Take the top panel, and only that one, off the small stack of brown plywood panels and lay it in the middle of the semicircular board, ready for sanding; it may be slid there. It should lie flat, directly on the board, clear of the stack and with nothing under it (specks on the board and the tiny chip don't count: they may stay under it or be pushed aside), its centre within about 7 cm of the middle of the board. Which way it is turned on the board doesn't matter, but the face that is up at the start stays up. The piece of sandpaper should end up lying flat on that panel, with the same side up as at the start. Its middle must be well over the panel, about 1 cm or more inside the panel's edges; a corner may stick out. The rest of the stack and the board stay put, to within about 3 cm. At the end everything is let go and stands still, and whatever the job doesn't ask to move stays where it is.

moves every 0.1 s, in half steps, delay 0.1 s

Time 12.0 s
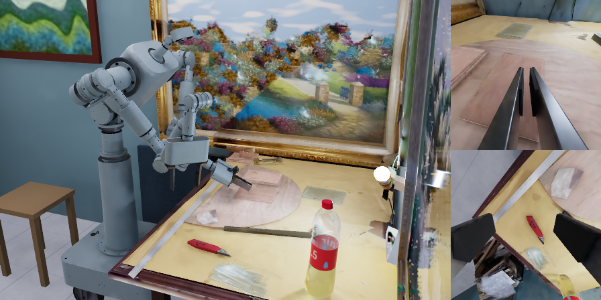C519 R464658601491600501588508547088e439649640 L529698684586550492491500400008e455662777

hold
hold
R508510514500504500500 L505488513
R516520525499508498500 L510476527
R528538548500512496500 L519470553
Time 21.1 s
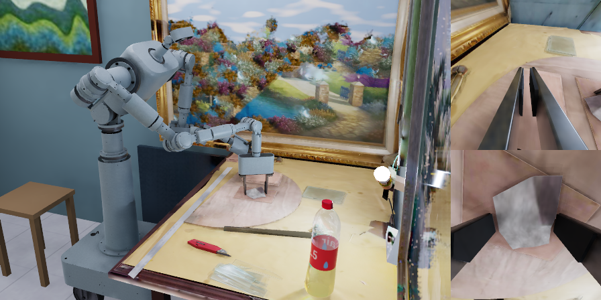C519 R535706691501600500599499511088e458629647 L549687740586550492491500400008e449673823

R498460496
R495448491
R482436467
R464428442
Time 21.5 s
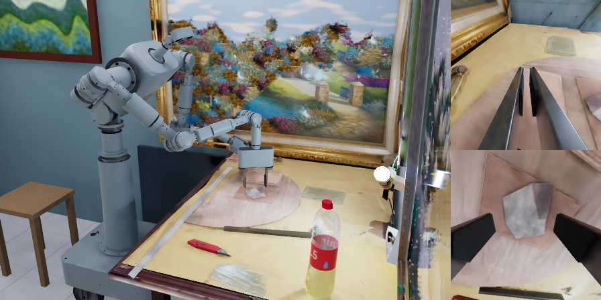C519 R534696690501600501599499512088e458629644 L549687740586550492491500400008e449673823

R456442426e476526417
R452458419e471528416
R449472409
R445476409
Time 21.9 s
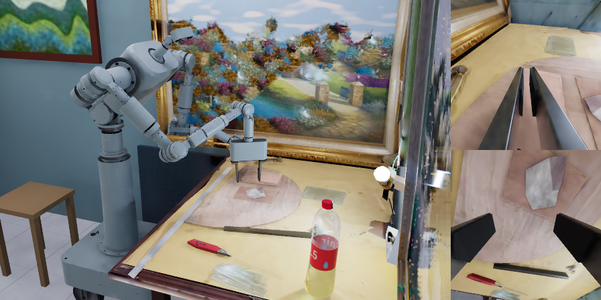C519 R524684674502600501599498512088e454634629 L549687740586550492491500400008e449673823

R461488435
R479496461
R488498482
R497500495
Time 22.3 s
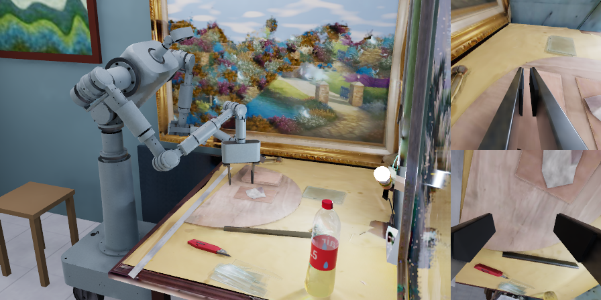C519 R517681662502600501599498511088e448638619 L549687740586550492491500400008e449673823

hold
hold
hold
L500500500500500500540
L500500500500500500540
